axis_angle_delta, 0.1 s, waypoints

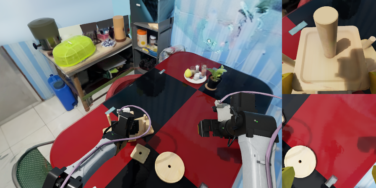R 273 -275 299, 46 2 -89, -1 -100 -2, 94. L 396 120 160, 79 6 -61, 7 -100 -2, 85. Camera -49 4 852, 69 4 -72, 2 -100 -3

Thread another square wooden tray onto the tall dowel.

right position: 0.0 0.0 0.0
left position: 0.2 -0.1 -3.1; rotation: -0.46 -0.88 0.10 1.3; gripper: 4.4
